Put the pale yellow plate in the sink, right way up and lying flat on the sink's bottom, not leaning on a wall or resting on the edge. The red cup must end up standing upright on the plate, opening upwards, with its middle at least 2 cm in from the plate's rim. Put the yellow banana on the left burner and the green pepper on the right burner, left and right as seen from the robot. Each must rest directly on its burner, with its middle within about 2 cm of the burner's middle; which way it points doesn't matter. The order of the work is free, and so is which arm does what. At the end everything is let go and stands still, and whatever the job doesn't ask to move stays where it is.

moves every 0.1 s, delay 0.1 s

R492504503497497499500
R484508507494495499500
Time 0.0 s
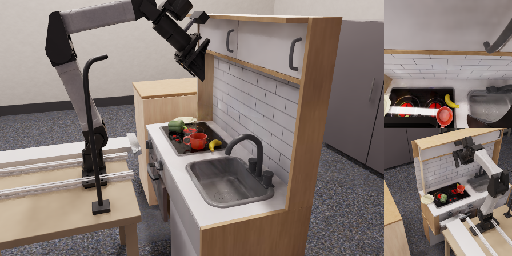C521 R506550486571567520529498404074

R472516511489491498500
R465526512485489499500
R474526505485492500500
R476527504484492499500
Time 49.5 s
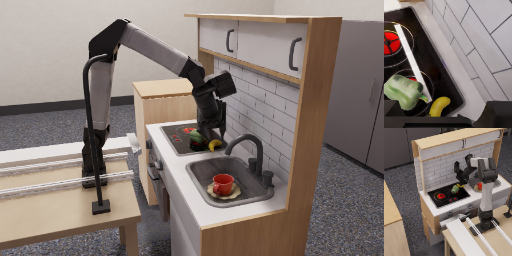C521 R520601483528579555596481478042

R487518501498500506500
R487518501498500506500
R487518501497499506500
R487518501497499506500
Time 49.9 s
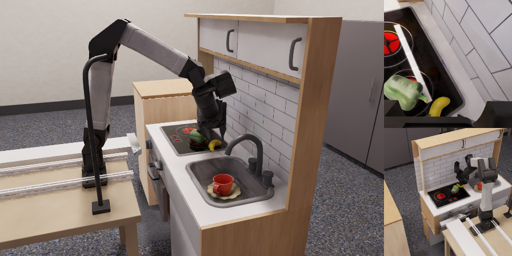C521 R520601483528579555596482478042

R489515500498499505500
R493510499498500503500
R497504499
hold
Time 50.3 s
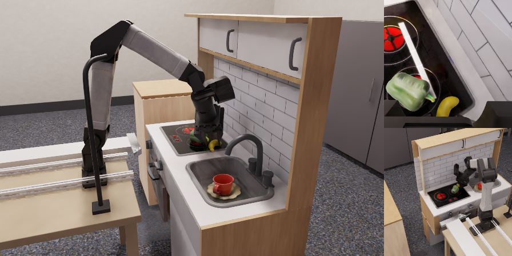C521 R517605483524581554597485479042

hold
hold
hold
R499500500501500500460
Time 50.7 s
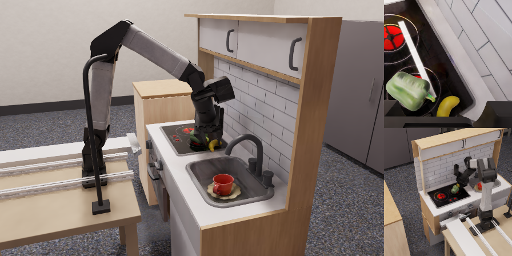C521 R517606483524581553597485479042

R499500500501500500460
R500499501501500500471
R500499501501500500484
R500499500501500500485
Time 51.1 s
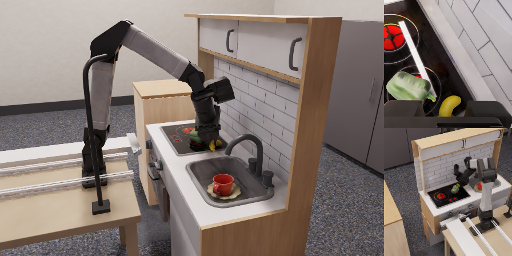C521 R517606483524581553597486479016

R500499500501500500485
R503486501501500498490
R506474501501500496490
R501462503501500496490
R499450506501499494490
R490447508501499493490
R482451510501499493490
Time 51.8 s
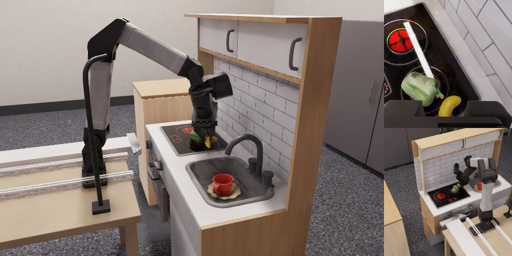C521 R513601483520582553597490479015

R477460508501500495490
R470463512500498497490
R463466516500496499490
R465473525500491498490
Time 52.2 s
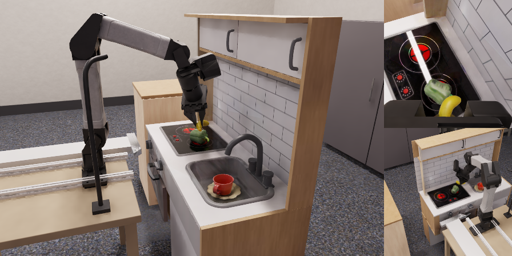C521 R504588487521581554597487481015

R472479530500487497490
R482488522499490498490
R485493525499488499490
R487493530499485498490
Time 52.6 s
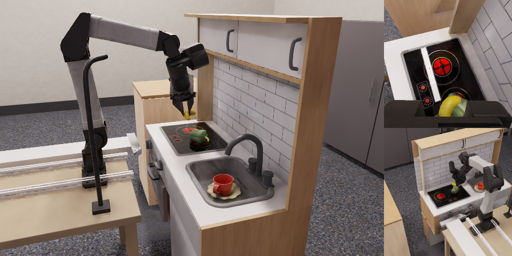C521 R495583496514581557599488493015

R489493527500486497490
R495497528500483496490
R498501531500480496490
R505511535501476496490
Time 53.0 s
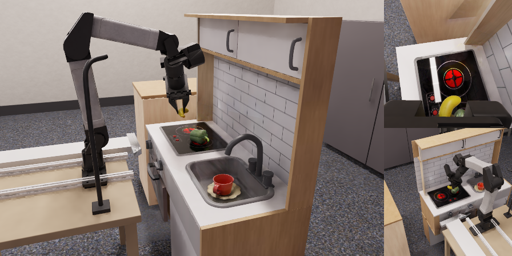C521 R490585505504582557599489509015

R512516535502475496490
R514509524503481495490
R518510524503481494490
R521509525504480493490
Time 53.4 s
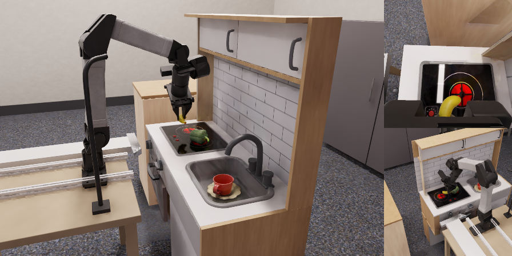C521 R490594513489583555595493530015

R520510525504481493490
R517511521504484494490
R516507519504486494490
R516504518505488494490
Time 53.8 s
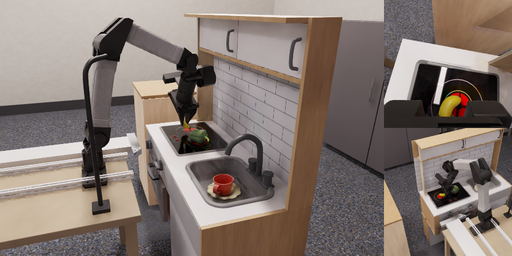C521 R493601518481583553589493544015

R514503516504490494490
R511501512504493495490
R510500510504494495490
R509500509503496496490
